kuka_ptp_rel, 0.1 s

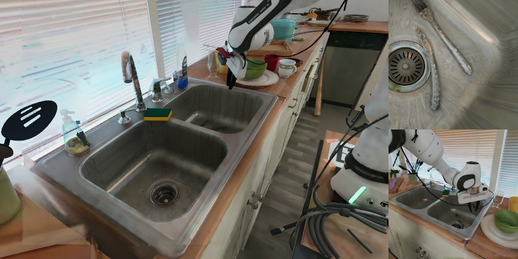R joints -28 13 5 -121 1 145 -21, 566 -233 37, 17 -2 -99, 66 -74 13, 29. Camera 199 654 445, 45 -68 -58, -85 -53 -3

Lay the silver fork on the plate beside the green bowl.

PTP_REL {A1 3.51, A2 3.45, A3 -1.16, A4 1.09, A5 -0.57, A6 3.28, A7 -5.18}
GRIP(29.1)
